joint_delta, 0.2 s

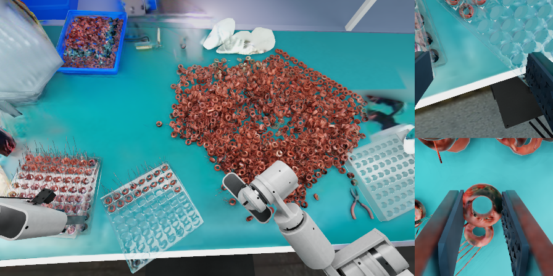R joints -39 99 54 -61 13 107 85, 478 -151 55, 11 -14 -98, -76 -65 1, 22. L joints -149 -62 137 -103 -73 110 -44, 435 342 230, -2 -19 -98, -28 -94 19, 61. Camera 416 17 792, 37 -7 -93, -6 -100 5

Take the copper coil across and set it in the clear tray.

R500500500500500500500494 L547485498509512430605499
